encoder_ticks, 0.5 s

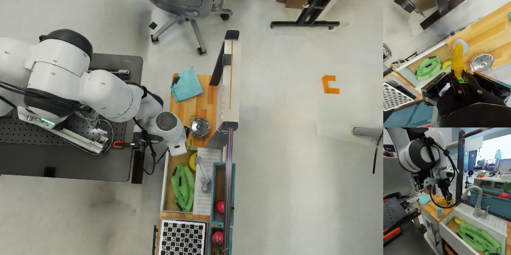R joints -7 43 -2 -124 -11 176 29, 558 -84 112, 13 -6 -99, 44 90 0, 26. Camera 620 -272 1318, -2 22 -98, 99 10 0
1964,2541,2025,642,1918,4045,2377,26

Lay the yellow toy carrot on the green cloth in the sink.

1963,2584,1961,669,1976,4065,2449,0
